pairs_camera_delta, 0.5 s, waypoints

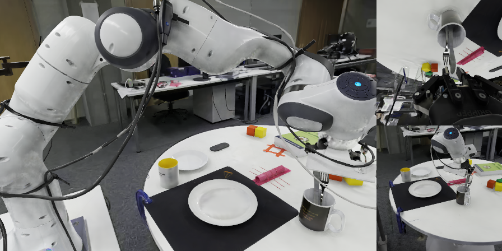R 410 115 692, 29 56 78, -88 -15 44, 26. Camera 577, -4 -93 -37

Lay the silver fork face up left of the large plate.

position x=+6 y=+7 z=+2 rotation rx=-0.8 ry=-0.5 rz=-0.8 grip=+1
